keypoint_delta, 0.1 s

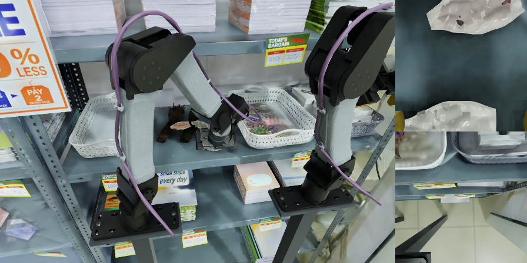R 462 293 536, -7 88 47, 99 1 14, 93. L 58 502 621, -1 80 60, 100 -2 5, 76. Camera 521, 0 59 81, 100 0 0

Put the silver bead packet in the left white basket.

R500500500 L493506499488506497498500497
